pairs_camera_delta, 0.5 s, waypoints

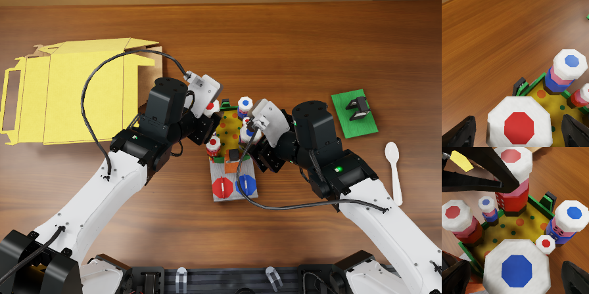R 69 -27 790, -60 -26 76, 63 -74 24, 68. L -29 -86 811, 47 -37 80, 79 59 -19, 66. Camera 917, 0 -31 -95

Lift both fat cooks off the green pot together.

R: rotation rx=+0.1 ry=-0.1 rz=-0.1 grip=-31 | L: position x=+0 y=+0 z=+0 rotation rx=-0.1 ry=+0.0 rz=+0.0 grip=-30
